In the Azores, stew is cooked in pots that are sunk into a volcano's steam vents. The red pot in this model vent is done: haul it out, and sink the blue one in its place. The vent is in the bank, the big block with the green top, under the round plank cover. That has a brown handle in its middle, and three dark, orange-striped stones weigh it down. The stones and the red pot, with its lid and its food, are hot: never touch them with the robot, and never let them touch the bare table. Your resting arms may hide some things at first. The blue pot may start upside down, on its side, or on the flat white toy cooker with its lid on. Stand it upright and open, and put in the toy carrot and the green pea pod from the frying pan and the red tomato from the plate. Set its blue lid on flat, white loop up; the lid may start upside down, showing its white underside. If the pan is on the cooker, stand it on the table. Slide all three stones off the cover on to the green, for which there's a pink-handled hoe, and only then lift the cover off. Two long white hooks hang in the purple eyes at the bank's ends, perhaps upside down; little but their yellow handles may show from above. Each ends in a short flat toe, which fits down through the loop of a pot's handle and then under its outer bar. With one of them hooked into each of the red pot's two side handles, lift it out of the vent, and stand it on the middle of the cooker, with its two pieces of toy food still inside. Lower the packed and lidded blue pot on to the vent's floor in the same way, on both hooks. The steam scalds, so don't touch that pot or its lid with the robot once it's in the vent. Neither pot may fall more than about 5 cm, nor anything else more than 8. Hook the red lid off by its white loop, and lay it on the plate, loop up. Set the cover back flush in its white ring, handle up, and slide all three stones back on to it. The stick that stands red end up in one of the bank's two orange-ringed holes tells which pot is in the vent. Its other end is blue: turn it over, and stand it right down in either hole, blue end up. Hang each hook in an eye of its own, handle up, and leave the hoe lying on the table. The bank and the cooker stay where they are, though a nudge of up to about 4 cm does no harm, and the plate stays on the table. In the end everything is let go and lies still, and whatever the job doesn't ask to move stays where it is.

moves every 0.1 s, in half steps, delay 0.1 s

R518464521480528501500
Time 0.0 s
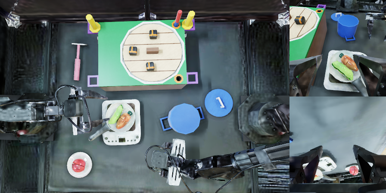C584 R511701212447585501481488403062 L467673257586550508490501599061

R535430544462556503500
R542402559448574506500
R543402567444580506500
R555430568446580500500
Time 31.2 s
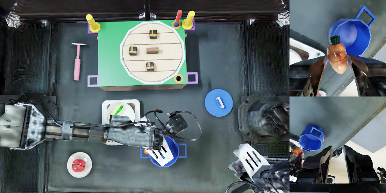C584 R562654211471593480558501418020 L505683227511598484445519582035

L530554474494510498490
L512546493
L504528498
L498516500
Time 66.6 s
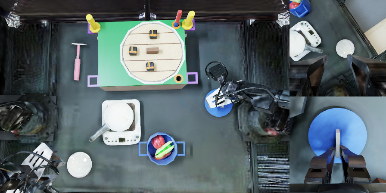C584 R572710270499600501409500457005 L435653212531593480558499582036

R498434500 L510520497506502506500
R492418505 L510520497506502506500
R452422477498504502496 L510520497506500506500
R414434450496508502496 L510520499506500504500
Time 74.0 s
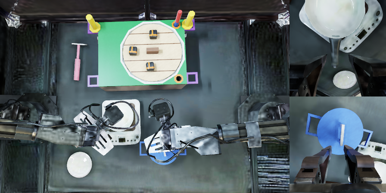C584 R515681229496599487404492471024 L457690236503600500435502576042

R557446482517432511500 L495524510505500508500
R566454473519426511500 L495524510505500508500
R568456473517424513500 L495524510505500508500
R569460477517426513500 L495524510503500508500
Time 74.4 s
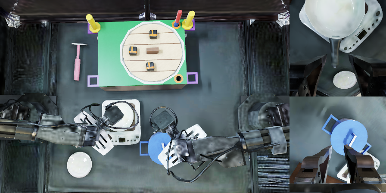C584 R523674227495600493420492440024 L457690236503600500435502576042

R569462477515426515500 L495524510503500508500
R569462477513426515500 L495524510503500508500
R569462477511426517500 L495524510503500508500
R567464477509426517500 L497522510503500508500
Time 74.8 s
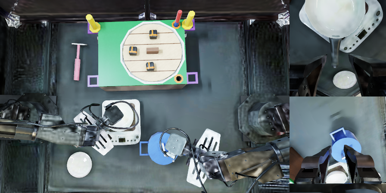C584 R537667222488599499463495407024 L457690236503600500435502576042

R564464475507426520500 L495524510505500508500
R564466475505426520500 L495524510505500508500
R564468473502426522500 L495524510505500508500
R564466473499428520500 L495524510503500508500
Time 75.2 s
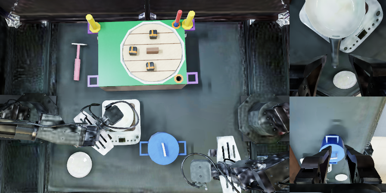C584 R547662217479598496505497400024 L457690236503600500435502576042

R564468471497428520500 L495524510503500508500
R566468469495428518500 L495524510503500508500
R543482479497454512500 L495524510503500508500
R517494491498482504500 L495524510505500508500
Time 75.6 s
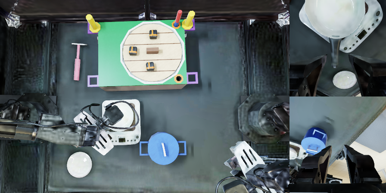C584 R560655212471594483553501415024 L457690236503600500435502576042

R502502496 L495524510505500508500
R498502498 L495524510505500508500
L495524510503500508500
R498502498 L495524510503500508500
R498502498 L495522510503500508500
R498502498 L495522510505500508500
R498502498 L495524510505500508500
L495524510505500508500
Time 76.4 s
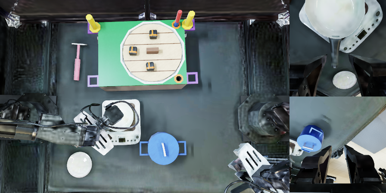C584 R562654212471594481557501418024 L457690236503600500435502576042

L493524511503500508500
L493524511503502508500
L495522510503500508500
L495522510503500508500
L495522510503500508500
L495522510505500508500
L495522510505500508500
L495522510505500508500
L497522508503502508500
L497522508503502508500
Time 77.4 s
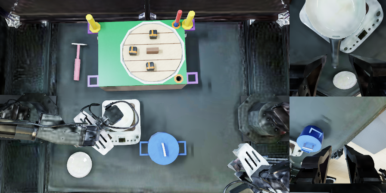C584 R562655211471594482557501418024 L457690236503600500434502575042

L497522508503500508500
L497522510503500508500
L497522510503500508500
L497522510503500508500
L497522510505502508500
L495540512505500508500
L495558514505500508500
L493570517503500508500
L491574517503502508500
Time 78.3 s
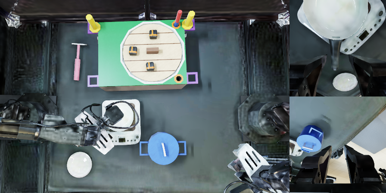C584 R562655211471594481557501418024 L457694236503600500434502575043

L491576519503500508500
L491576517505500510500
L491558515505502510500
L489538513503502508500
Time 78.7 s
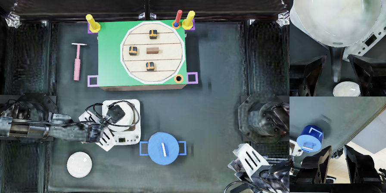C584 R562655211471594481557501418024 L457702237502600500434502575043

L489526513503502508500
L489524513503500508500
L491522511503500508460
L491522511503500508460
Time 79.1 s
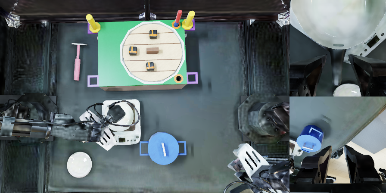C584 R562655211471594481557501418024 L457704238502600500434501575036

L491522511503502508469
L491522511503500508476
L491522511503502508476
L491522511503502508476
L491504511503500508490
L491486511503500508490
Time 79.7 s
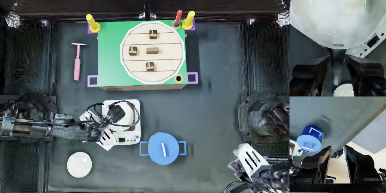C584 R562655211471594481557501418024 L456703238502600500434501575024

L493466511502500506490
L501450510
L449468510502486504490
L398488509502470504490
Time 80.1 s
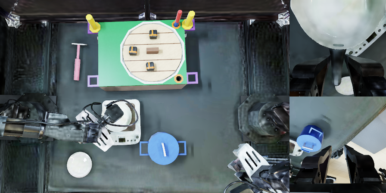C584 R562655211471594481557501418024 L454696238501600500433500575024

L358506508502462506490
L348514505502464506490
L372536505503472508490
L398558505503480508490
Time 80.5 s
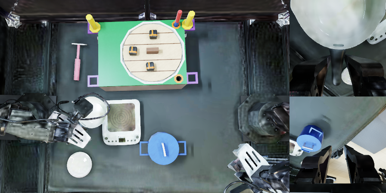C584 R561655211471594481557501418024 L433694238502600499418502557024

L440576506503490510490
L470584506505498508490
L486562507505500508490
L488538507505502510490
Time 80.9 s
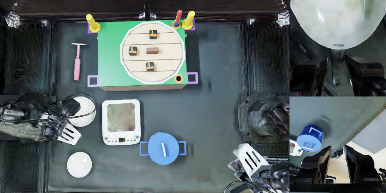C584 R561655211471594481557501418024 L425702238503600499414503551024

L486522507505502510490
L486520507505502510490
L486518507505502510490
L486518507505502510490
L488518507505502510490
L488518507505504510490
L486518507505504510490
L488516507505504510490
L486518507505502510490
L488516507505502510490
L488516507505504510490
L488516507505504510490
L488516507505504508490
L488516507505502508490
L488516507505502510490
L488518507505502510490
L488518507505504510490
L488516507505504508490
L488516507505502510490
L488516507505502508490
L488516507503502510490
L488516507503504510490
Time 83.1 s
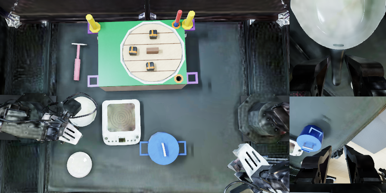C584 R561655211471594481557501418024 L425705238503600499414503550024

L488516507505502508490
L490516507505502508490
L488516507505502510490
L488516507505502510490
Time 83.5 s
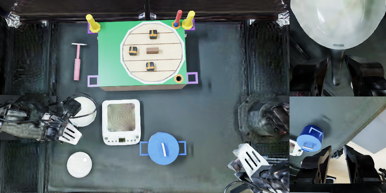C584 R561655211471594481557501418024 L425705238503600499414503550024

L488516507505502508490
L489530509505502508490
L485544509505504510490
L483554511505504510490
L479556512505502510490
